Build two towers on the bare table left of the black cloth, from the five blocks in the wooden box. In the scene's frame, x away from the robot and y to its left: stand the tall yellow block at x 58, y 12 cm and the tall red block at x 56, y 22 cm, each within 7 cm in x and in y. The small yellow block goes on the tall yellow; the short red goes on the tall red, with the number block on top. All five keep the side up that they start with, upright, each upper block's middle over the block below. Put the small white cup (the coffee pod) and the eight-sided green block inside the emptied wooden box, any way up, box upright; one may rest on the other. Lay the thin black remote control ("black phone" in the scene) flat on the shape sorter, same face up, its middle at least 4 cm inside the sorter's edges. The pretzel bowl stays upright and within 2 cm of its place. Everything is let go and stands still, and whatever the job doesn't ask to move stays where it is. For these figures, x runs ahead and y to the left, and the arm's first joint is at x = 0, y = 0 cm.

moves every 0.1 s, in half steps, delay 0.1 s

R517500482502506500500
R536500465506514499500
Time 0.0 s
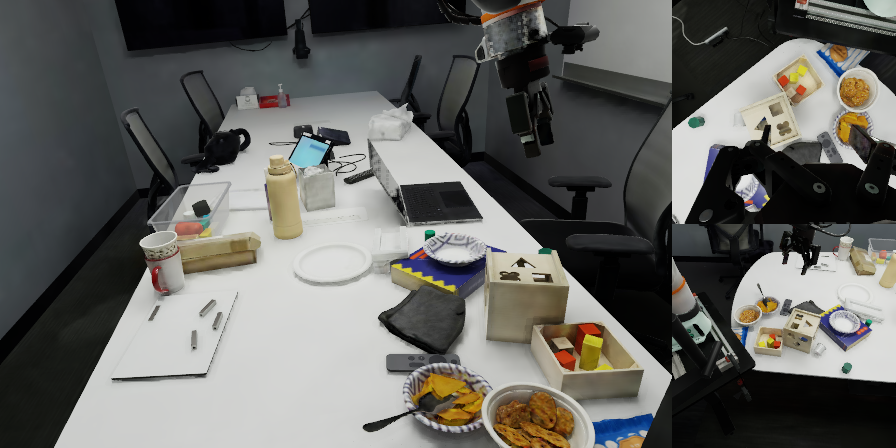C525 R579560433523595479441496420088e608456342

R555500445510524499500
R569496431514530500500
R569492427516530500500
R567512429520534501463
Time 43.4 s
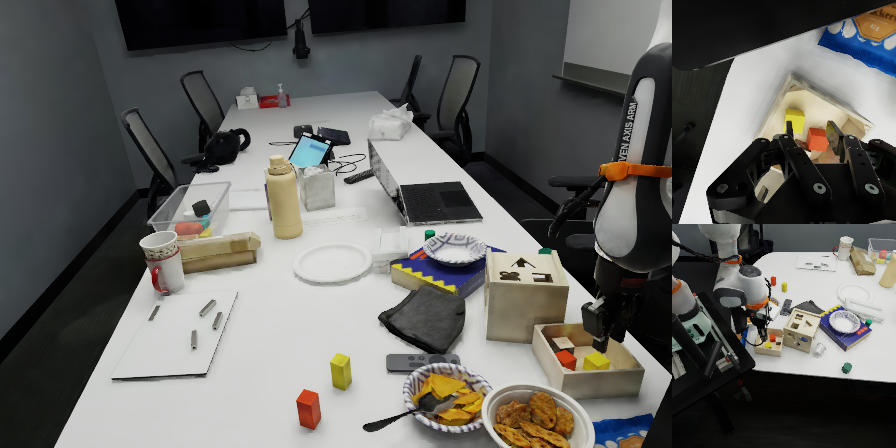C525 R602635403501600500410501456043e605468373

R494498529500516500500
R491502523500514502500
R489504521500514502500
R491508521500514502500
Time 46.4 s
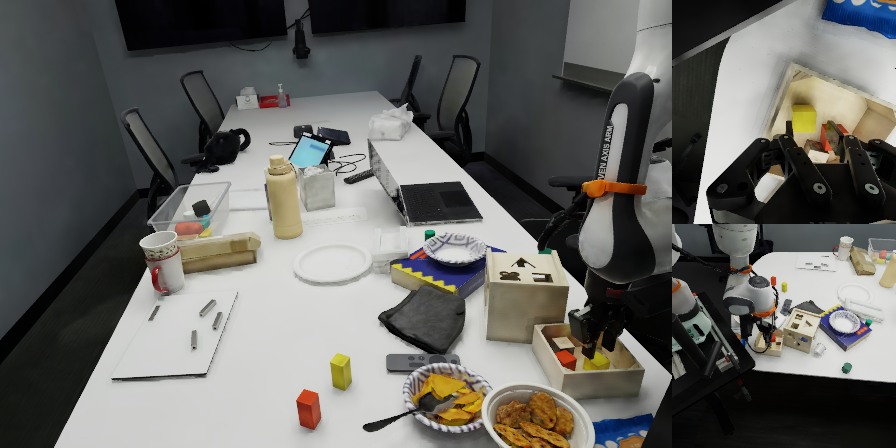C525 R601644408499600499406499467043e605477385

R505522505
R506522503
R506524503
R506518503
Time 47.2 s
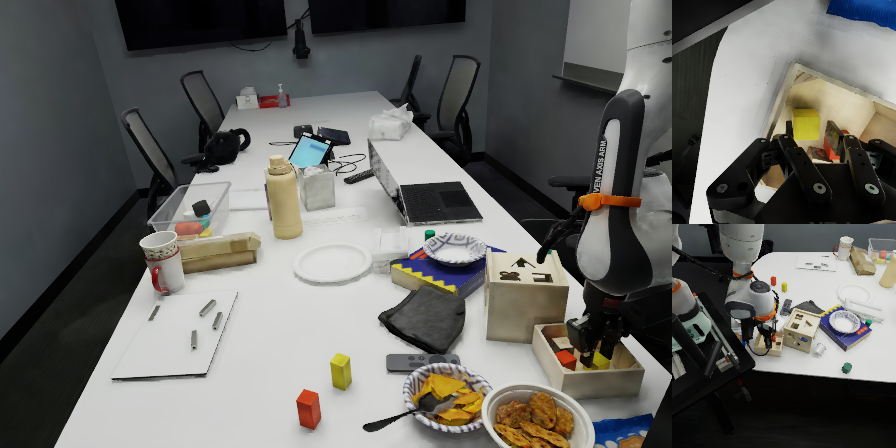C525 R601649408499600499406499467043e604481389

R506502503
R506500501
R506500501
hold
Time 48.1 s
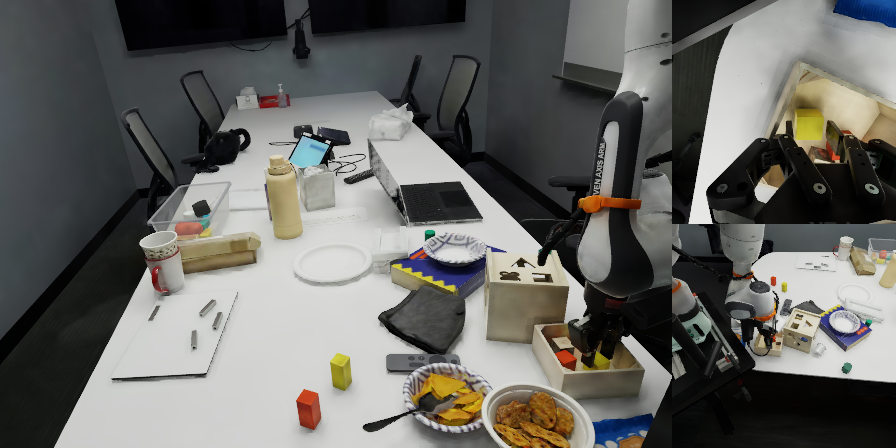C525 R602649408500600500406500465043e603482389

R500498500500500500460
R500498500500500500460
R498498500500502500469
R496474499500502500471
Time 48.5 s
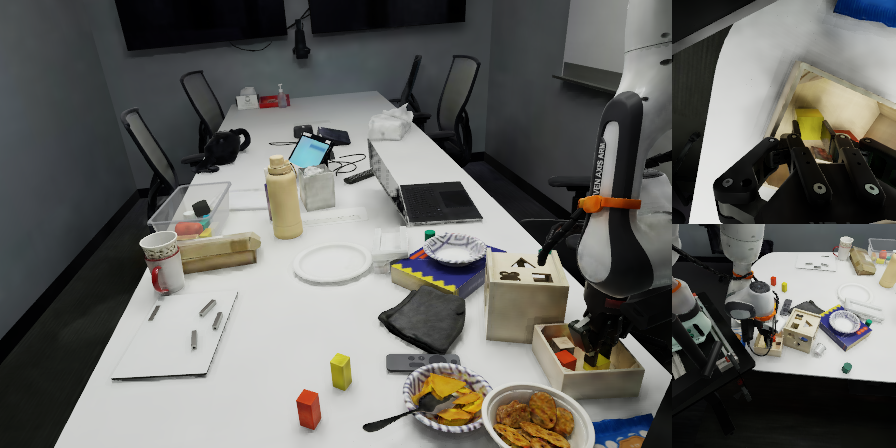C525 R602649408500600500406500465029e603481389

R490450499500500500471
R490406499500500500471
R493368493
R459352490498496500490
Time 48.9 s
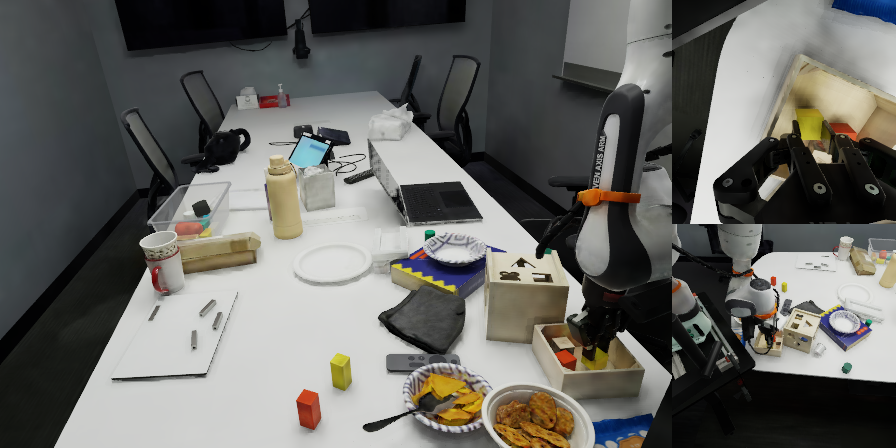C525 R601645410500600501406500465029e603478385

R423350485498490500490
R400384479498488500490
R392418476498490500490
R397448475498490500490
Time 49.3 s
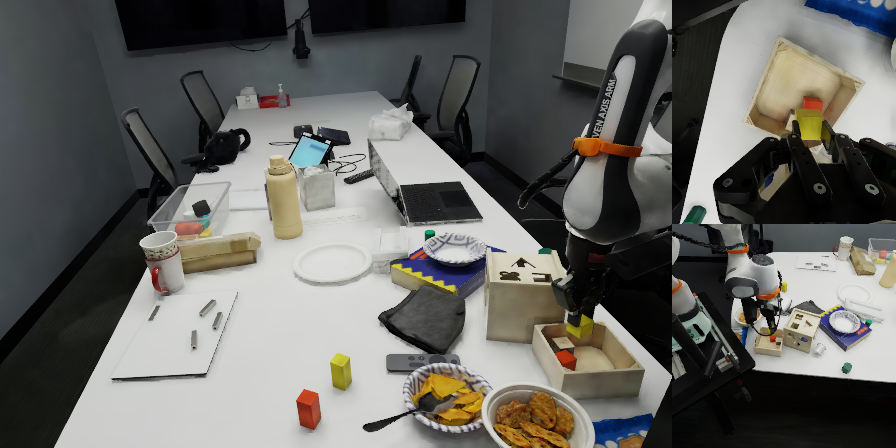C525 R591628412500600501409501459029e603464367

R427470477496494499490
R430482484496494499490
R425486491496494497490
R411486497496492497490
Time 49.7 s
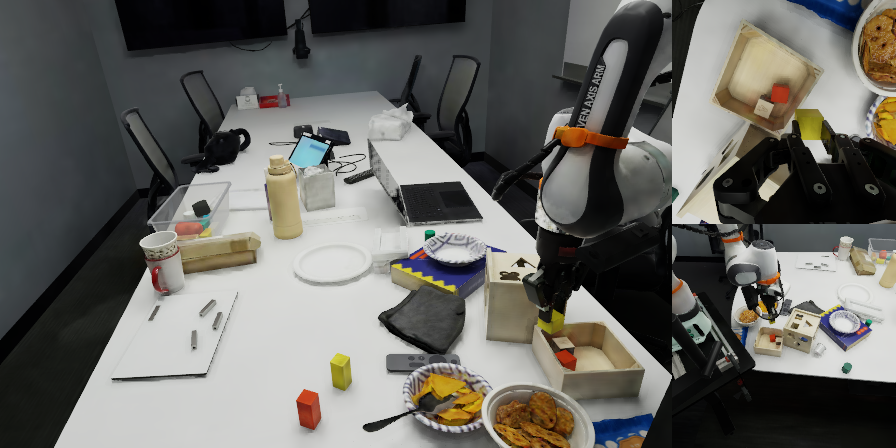C525 R578624409499600501412500453029e599461360

R423488499498494498490
R421492499498492498490
R419496498496490497490
R411500499497488495490
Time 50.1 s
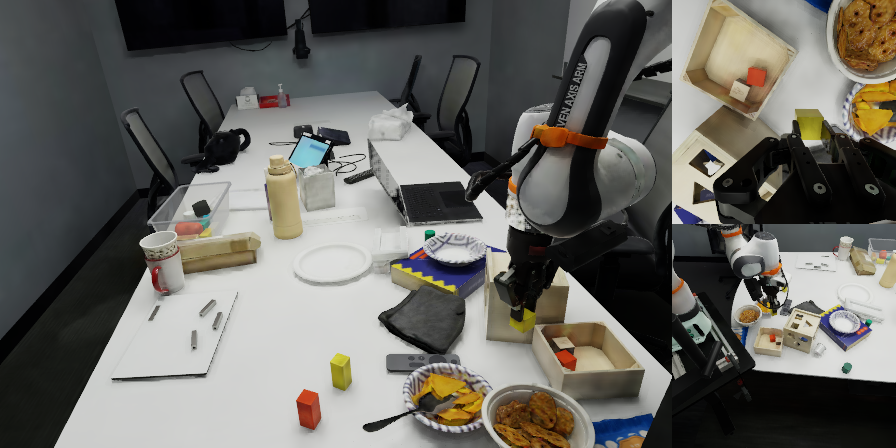C525 R566622409499600502415500448029e596462359

R425502501497490495490
R423504501497490495490
R421504502497490495490
R411504503497488495490
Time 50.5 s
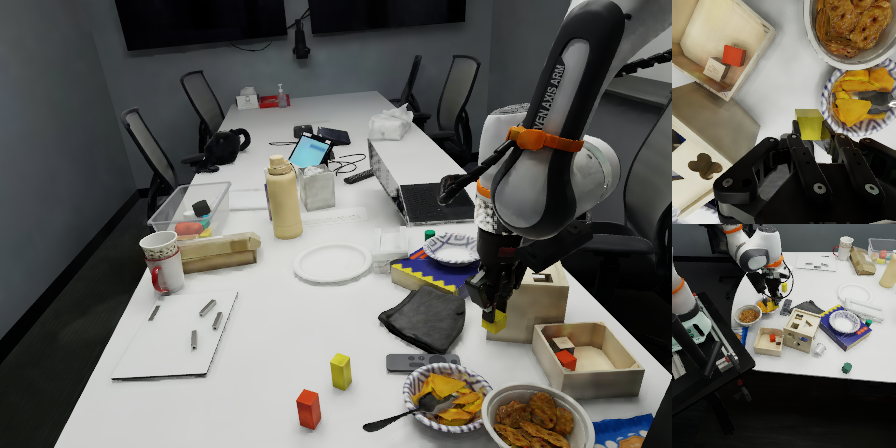C525 R554622409499600502419500442029e592463359

R425504503497490495490
R423504503497490495490
R421506502497488495490
R413504503497486495490
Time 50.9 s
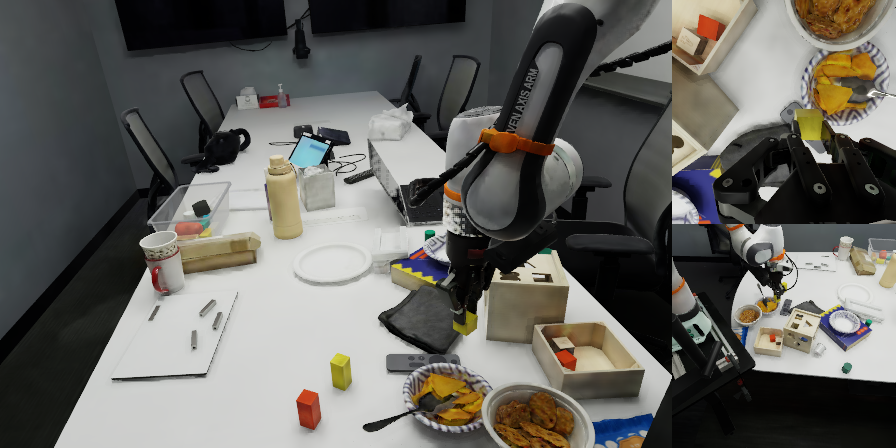C525 R542622410498600501423499436029e587465361

R427504503497490495490
R422504505497490493490
R420504506499490494490
R410504507499488494490
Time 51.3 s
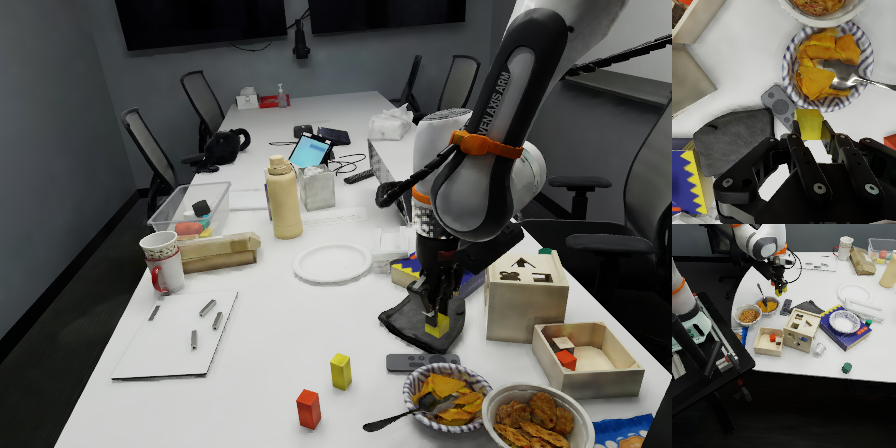C525 R530622410498600501428499430029e583467363

R426506505499490494490
R424506505499490494490
R420508506499490494490
R412506507499490496490
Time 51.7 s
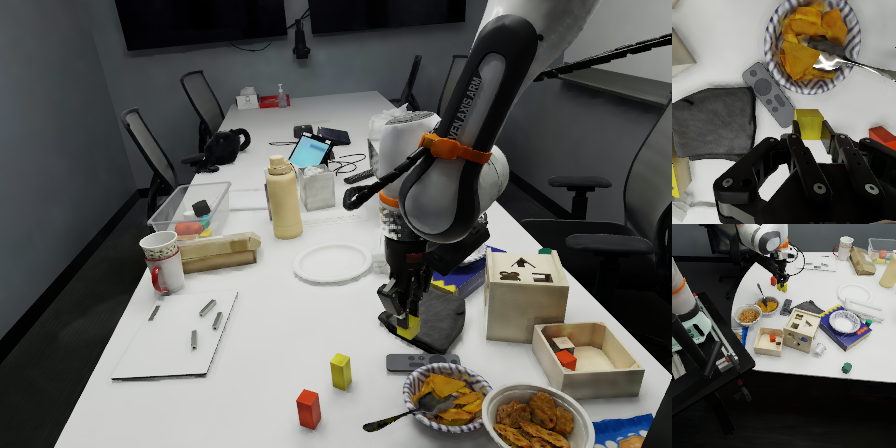C525 R517622410498600501434499425029e578470364

R426506507499494496490
R424510509499494494490
R422514511499492494490
R416516510499492494490
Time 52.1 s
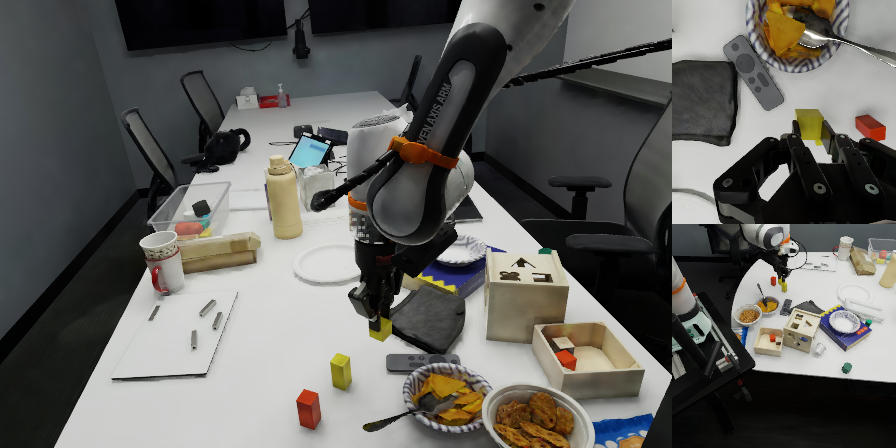C525 R505622410498600500438499421029e573474366

R416522510501492494490
R426526511501494494490
R438528511501496494490
R460522512501500494490
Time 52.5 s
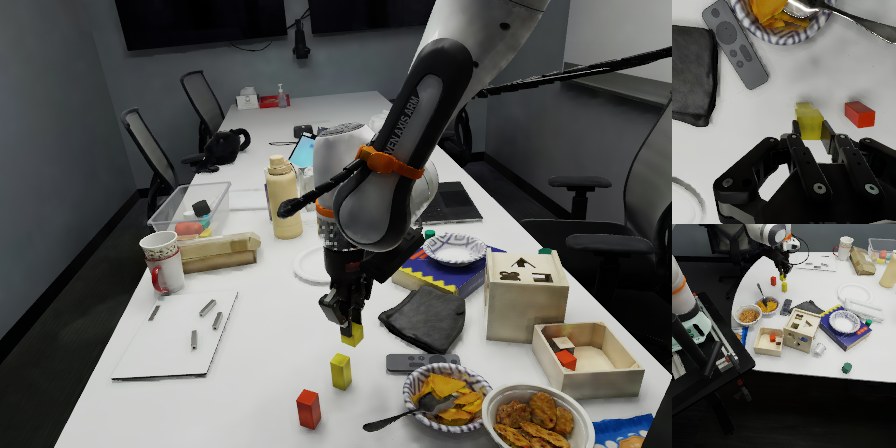C525 R493624410498600500443499418029e567479368

R476526513501502494490
R488526512501502494490
R492528511501502494490
R494526511501502494490
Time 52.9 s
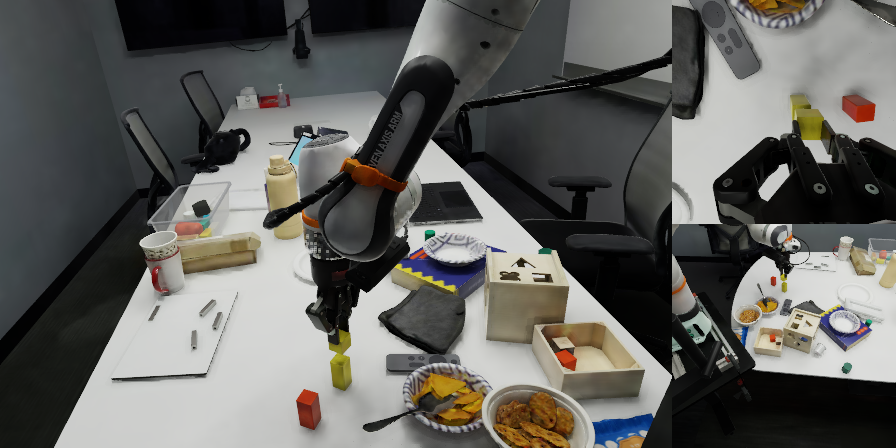C525 R488628410498600499444498417029e564483370

R494520511501502494490
R496518512503502494490
R501518510503502494490
R503518510503504494490
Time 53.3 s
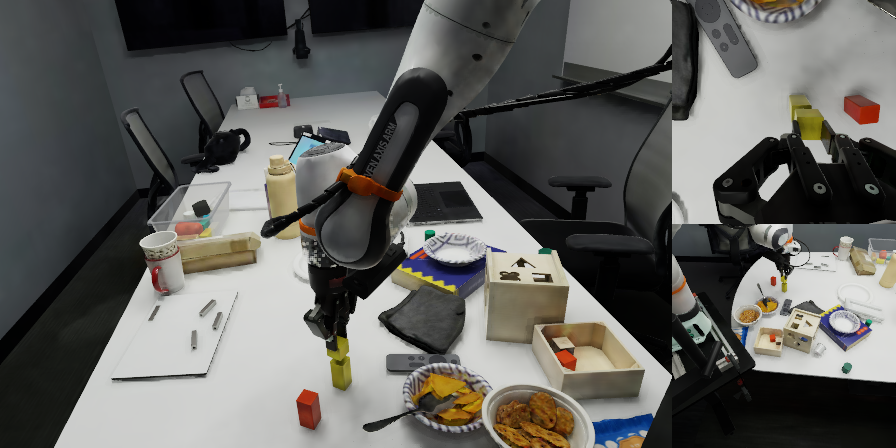C525 R487631410498600499445498417029e562485371

R504518511503504494490
R504512513503504496490
R504508515505504497490
R502504514505504497490
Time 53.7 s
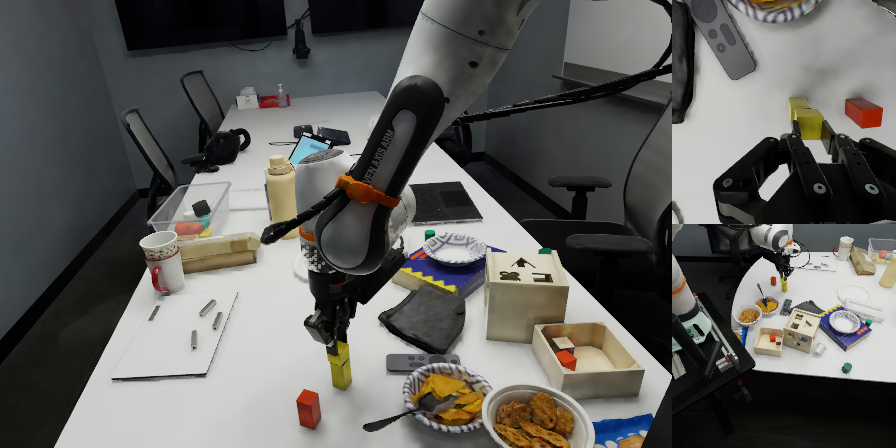C525 R487633410499600498445498417029e561487372

R502502514505504497490
R502500512505504497490
R502500512505504497490
R503502510
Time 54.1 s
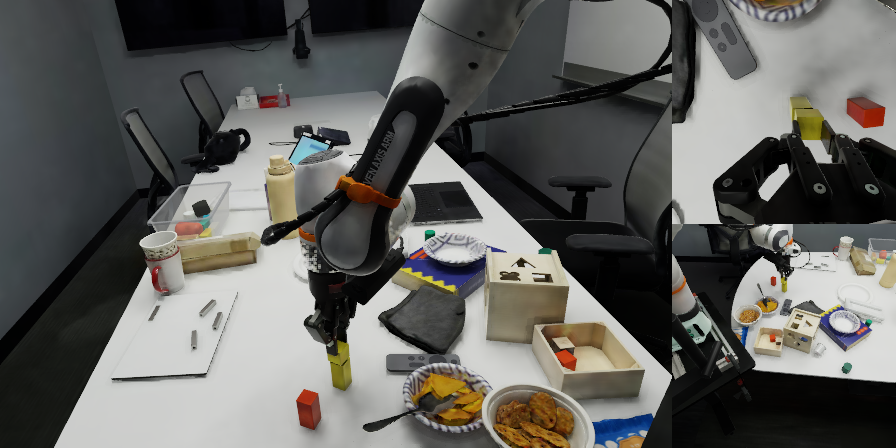C525 R487633410499600499444499417029e561487372

R503502507
hold
hold
hold
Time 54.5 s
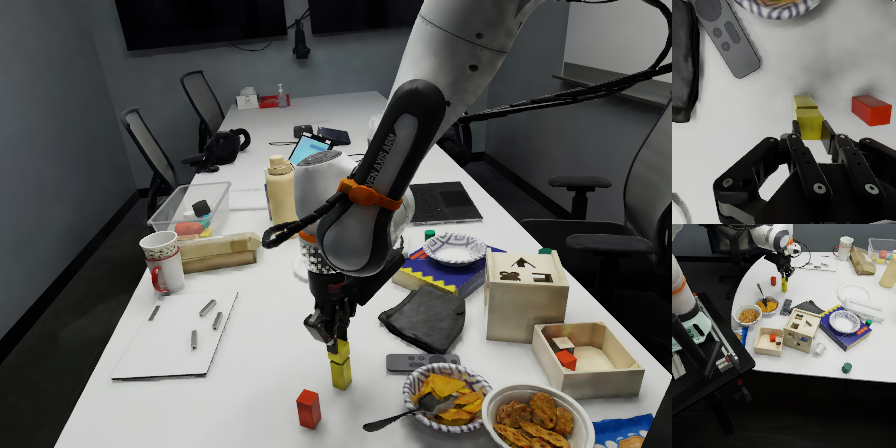C525 R487634411500600500443500418029e561488372

hold
hold
R501500496
R501504494
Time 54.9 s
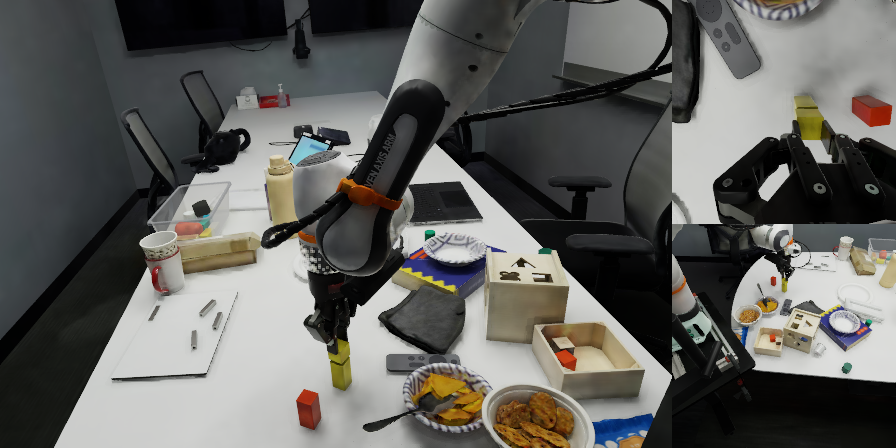C525 R487634411500600500443501418029e561488372

R501506494
R503508496
R502508498
R502506500
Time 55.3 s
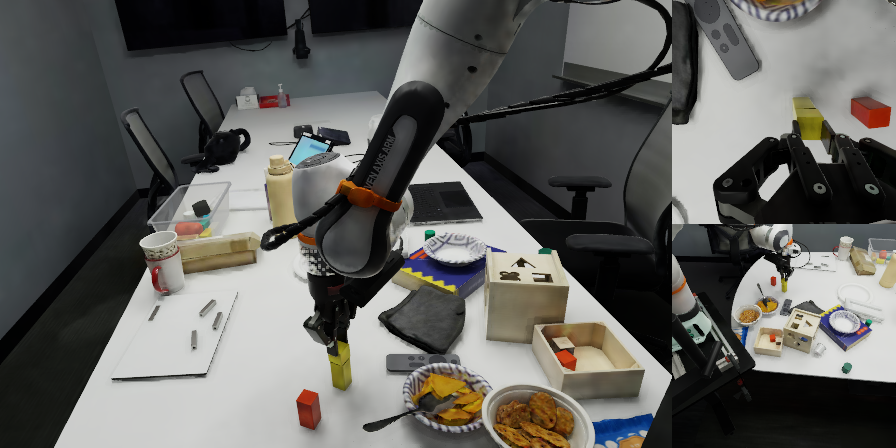C525 R487634411501600500443501418029e560488372

R500502500500500502521
R498500500500500502521
R498500500500500502521
R498500500500500502515
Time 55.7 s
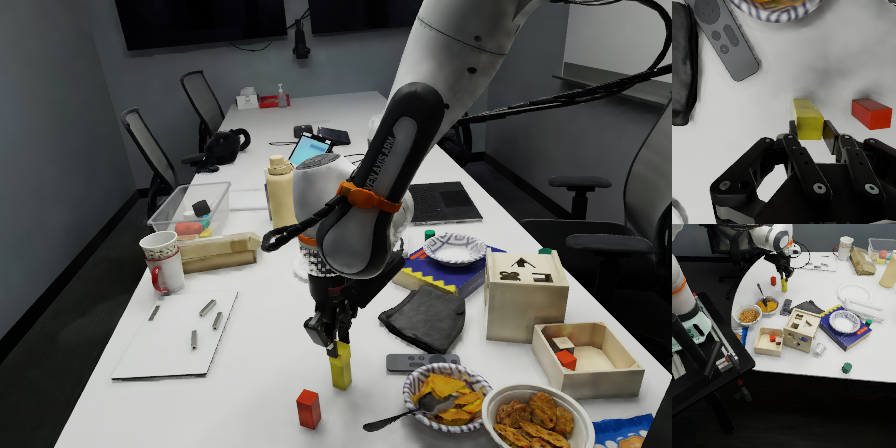C525 R488635411501600500443501418040e560488372

R504474503500500502505
R507448505
R536438503500502502500
R567434498500504500500
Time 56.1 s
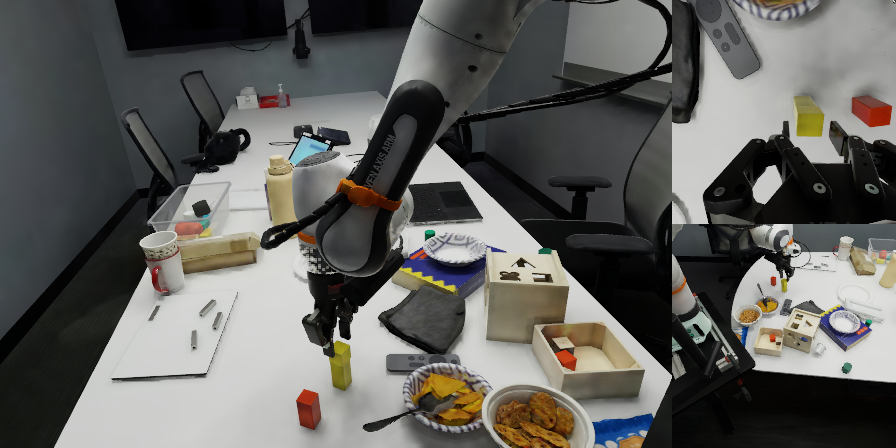C525 R487633412500600501443501418050e561487372

R585442488498504500500
R602454481496506499494
R610464478496506499494
R613470476496506501495
